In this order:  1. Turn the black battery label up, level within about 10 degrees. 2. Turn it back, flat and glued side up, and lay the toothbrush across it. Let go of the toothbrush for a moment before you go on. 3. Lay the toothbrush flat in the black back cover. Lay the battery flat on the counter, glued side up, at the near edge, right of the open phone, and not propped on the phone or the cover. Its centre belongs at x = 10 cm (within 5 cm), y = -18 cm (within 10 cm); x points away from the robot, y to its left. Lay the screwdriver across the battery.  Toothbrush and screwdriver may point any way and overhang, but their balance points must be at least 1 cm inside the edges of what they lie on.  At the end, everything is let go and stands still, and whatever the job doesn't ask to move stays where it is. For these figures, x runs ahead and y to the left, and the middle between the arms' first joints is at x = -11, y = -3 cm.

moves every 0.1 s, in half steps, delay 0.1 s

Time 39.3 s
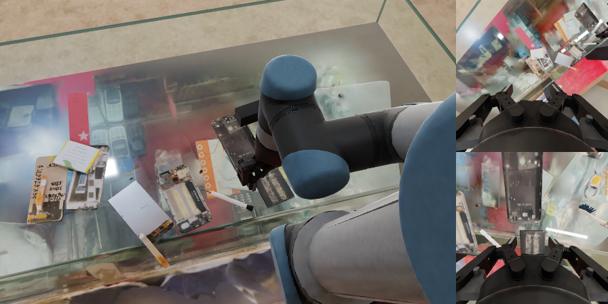C557 R521672345500600500592500540072 L401599343500600499588500453085

R504462502
R529444523500488500500
R553444543500476500500
R568460557502450500483
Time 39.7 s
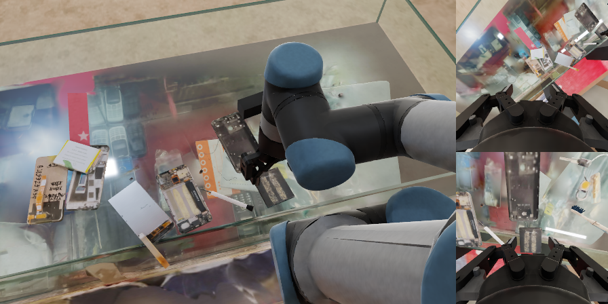C557 R524666347500600499590500544072 L401599343500600499588500453085

R566478553502434500483
R562494552500422500468
R562496552500424500482
R562500550500422500474
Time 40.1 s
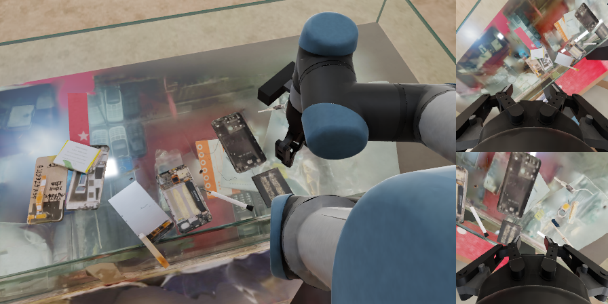C557 R537662357500600500560500580040 L401599343500600499588500453085

R564502549502422500488
R564504551500426500489
R566506553500430500500
R557510546500452500500
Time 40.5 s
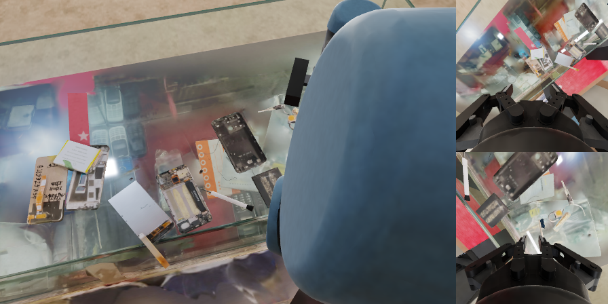C557 R547663364500600500522500598028 L401599343500600499588500453085

R548514539502470500500
R527510523502492500500
R513502513
R502498504
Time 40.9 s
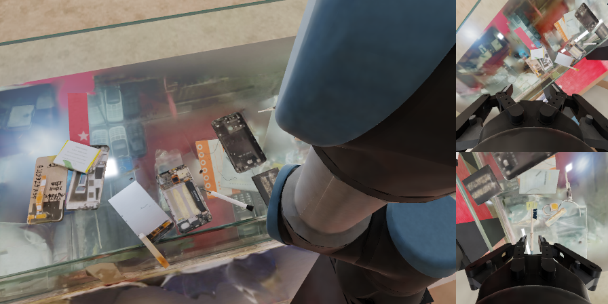C557 R554665370500600500504500600028 L401599343500600499588500453085

R502498504
R502498504
R502498502
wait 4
R500510500
R500520498
R500528498
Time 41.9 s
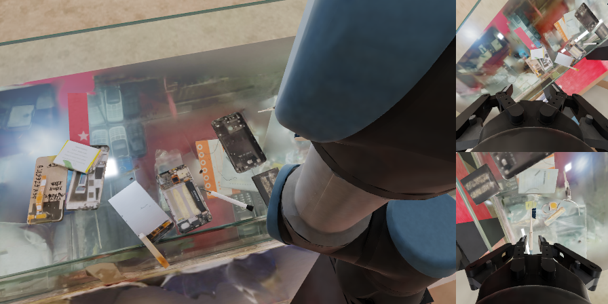C557 R554666371500600501504499600028 L401599343500600499588500453085

R500526496
R500520498
R500516496
R500510498
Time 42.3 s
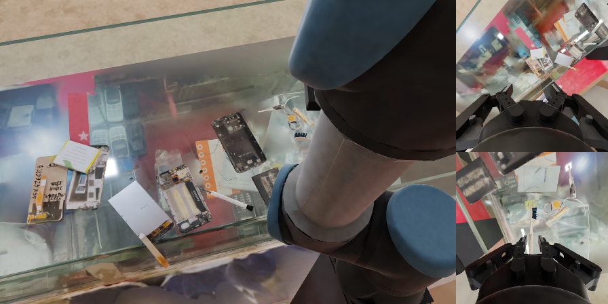C557 R554670370500600501504499600028 L401599343500600499588500453085

R500508496
R500504498
R500504498
hold
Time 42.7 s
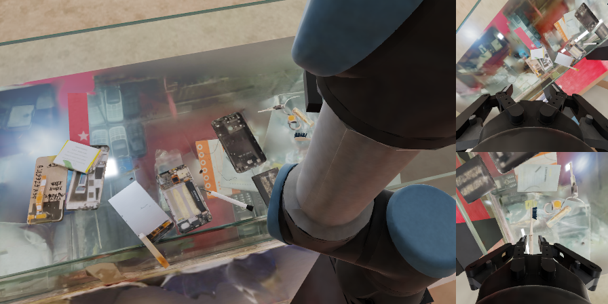C557 R554671370500600501504499600028 L401599343500600499588500453085

hold
hold
hold
R500500498498500500472
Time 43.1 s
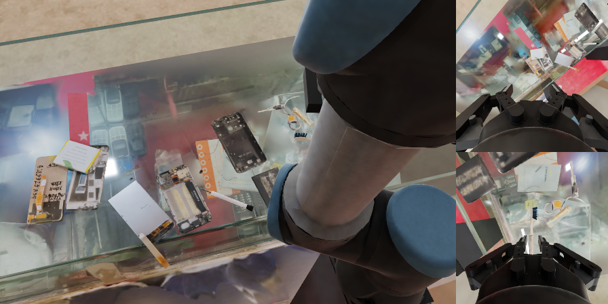C557 R554671370500600501504499600028 L401599343500600499588500453085

R500500500498500500472
R500500500500500500473
R500500500500500500488
R498476496500500500492
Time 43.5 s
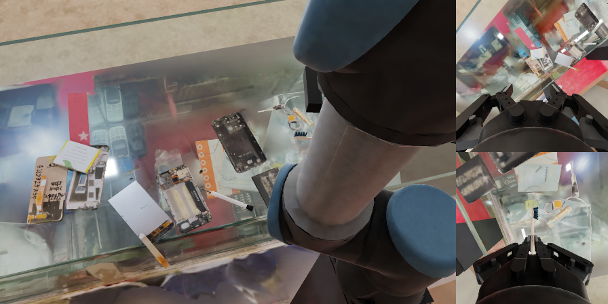C557 R554671370500600500504500600008 L401599343500600499588500453085

R495454494500500500492
R466438465500510500492
R439442436498520500492
R412462407496532500492
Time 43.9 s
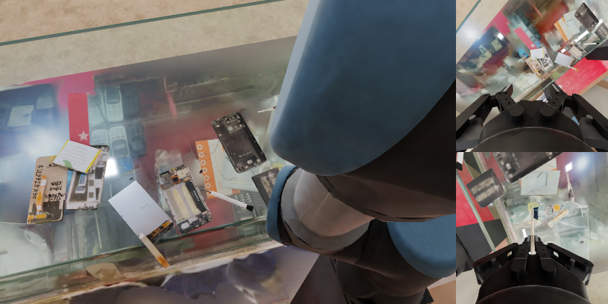C557 R551663366500600499507501600008 L401599343500600499588500453085

R406478397494538501492
R404504396494538501492
R409514399494534501492
R434530427496520500492
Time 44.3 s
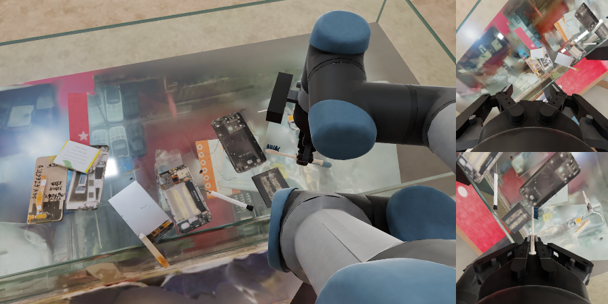C557 R532661346499600496532504595008 L401599343500600499588500453085

R459536452498510500492
R484536480
R491530489
R498520496
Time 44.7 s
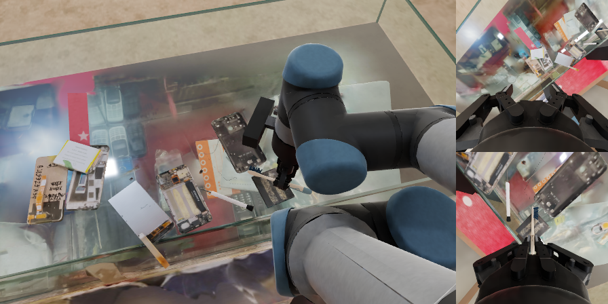C557 R527666340498600495536505593008 L401599343500600499588500453085

R498514498
R500508498
R500506498
R500504498
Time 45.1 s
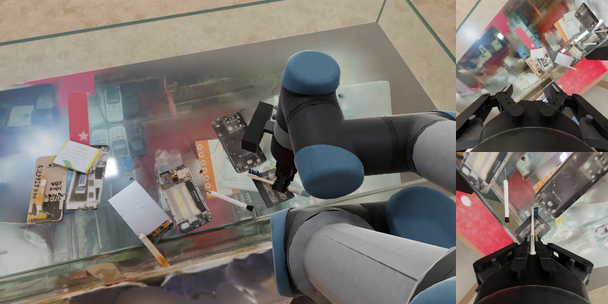C557 R527669340498600495536505593008 L401599343500600499588500453085

hold
hold
hold
hold
R500500498500500500518
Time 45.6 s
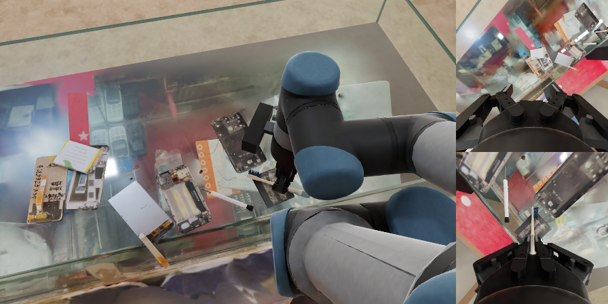C557 R527669340498600495536505593008 L401599343500600499588500453085

R500500500500500500518
R500500500500500500518
R500500500500500500509
R500488500
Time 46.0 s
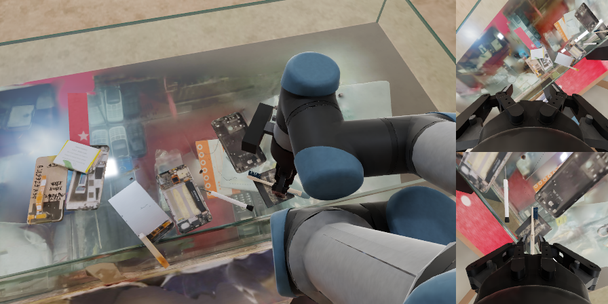C557 R527669340498600495536505593026 L401599343500600499588500453085

R500478500502500498500
R498470502505502493500
R498470502507504489500
R500480502505502491500
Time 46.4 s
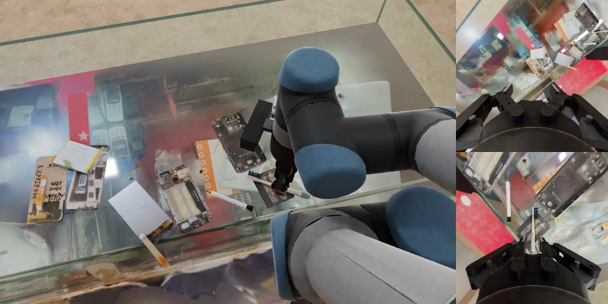C557 R527665340502600497537502593026 L401599343500600499588500453085

R500490502
hold
hold
R500498504
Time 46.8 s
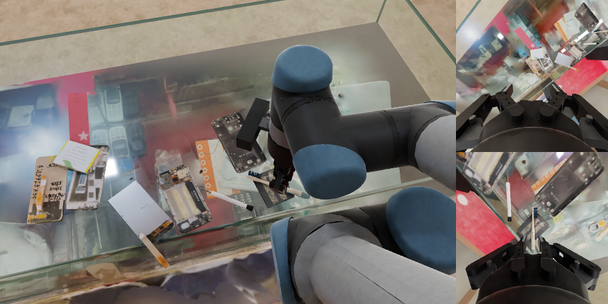C557 R527664340503600498537501593026 L401599343500600499588500453085

R500498504
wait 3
R502508502500498500500
R502518504500494500500
R502526502
R502526500
R502520498
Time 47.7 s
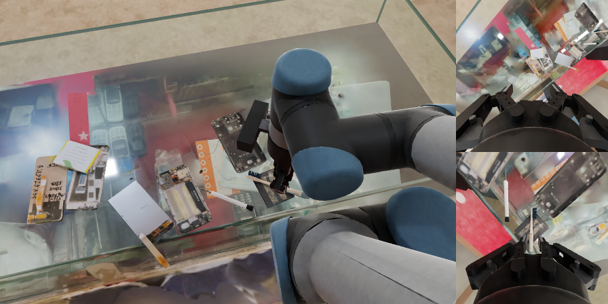C557 R527667341503600499535500594026 L401599343500600499588500453085

R502516498
R502512496
R502510496
R502506496
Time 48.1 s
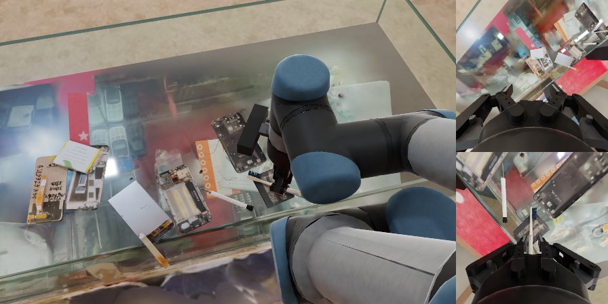C557 R527669341503600499535500594026 L401599343500600499588500453085

R502504498
R502502496
hold
hold
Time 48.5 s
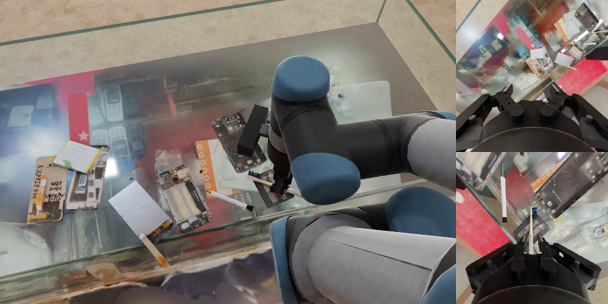C557 R527669341503600498535500594026 L401599343500600499588500453085

hold
hold
hold
R500500500500498500474
R500500500500498500474
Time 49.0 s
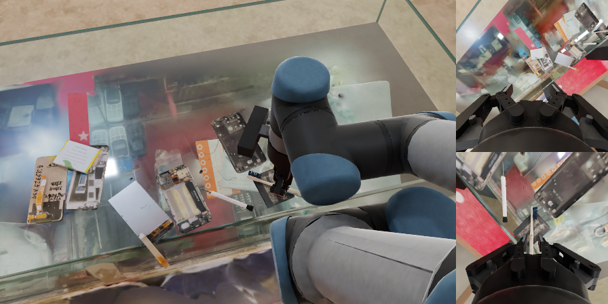C557 R527670340503600498535500594025 L401599343500600499588500453085

R500500500500500500475
R500500500500500500490
R496478502500502500492
R495454507500502500492
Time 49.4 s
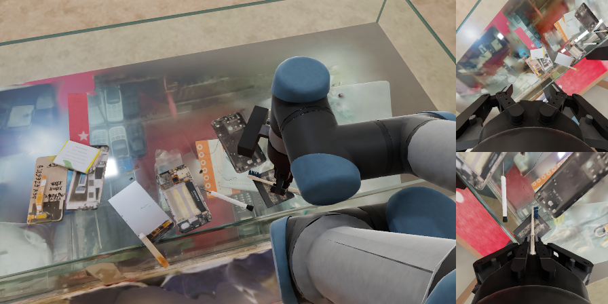C557 R527669340503600498535501594008 L401599343500600499588500453085

R474442535500528500492
R452448561502552500492
R434470581502576500492
R431486586502582500492
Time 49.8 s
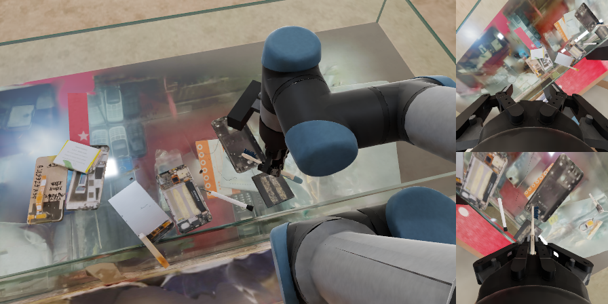C557 R522661347503600498554500584008 L401599343500600499588500453085

R431508586500584502492
R429516588500582502492
R445530568502556500492
R459538551502530500492
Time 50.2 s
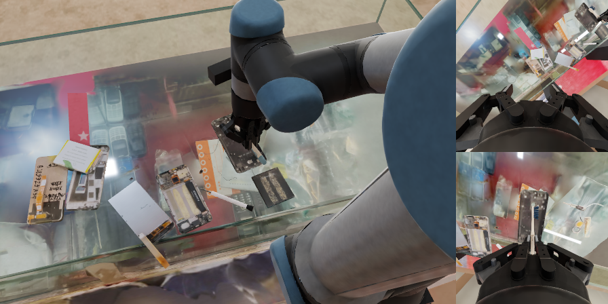C557 R510662362502600497588500547008 L401599343500600499588500453085

R480538522500508500492
R489530513
R496518504
R496514502
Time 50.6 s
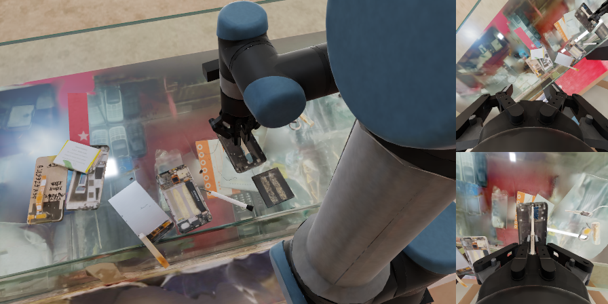C557 R506669367502600497592500539008 L401599343500600499588500453085

R498508500
R498506500
hold
hold
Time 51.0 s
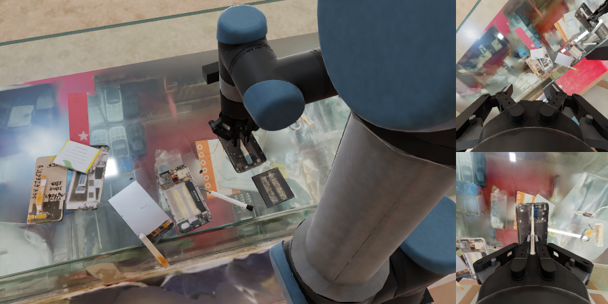C557 R506670367502600497592500539008 L401599343500600499588500453085

hold
hold
R498500500500500500518
R498500500500500500518
R500500500500500500518
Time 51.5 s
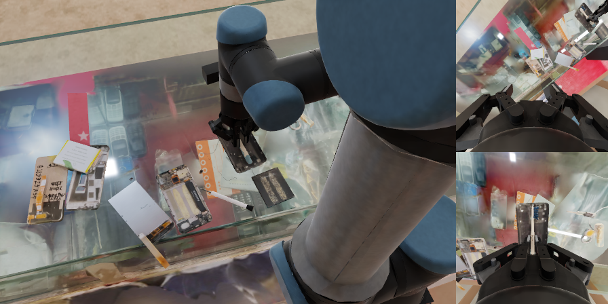C557 R506670367502600497592500539018 L401599343500600499588500453085

R500500502500500500508
R500476498
R498454496
R492442461502478502500
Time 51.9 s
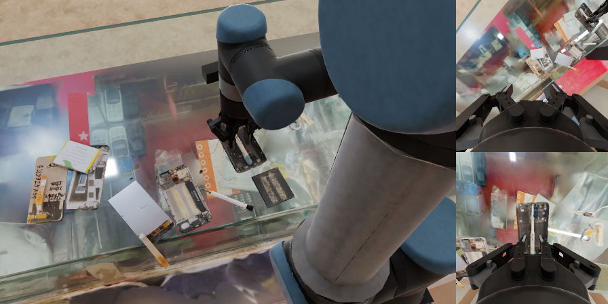C557 R506668367502600496592500539026 L401599343500600499588500453085

R486448427502458502500
R481470401504432502500
R481490401502422502500
R481510401502416504500
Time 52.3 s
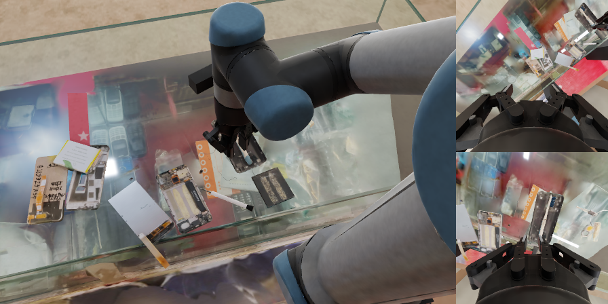C557 R503660352502600499572500569026 L401599343500600499588500453085

R484512403502418504500
R485520417502442502500
R489522433502464500500
R494516464500488500500
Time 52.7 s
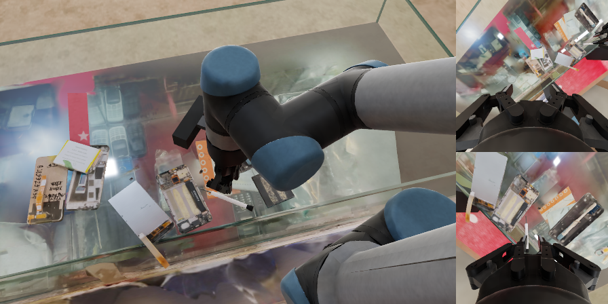C557 R500663337500600500541500591026 L401599343500600499588500453085

R498506484500494500500
hold
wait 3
R500510502
R502522502
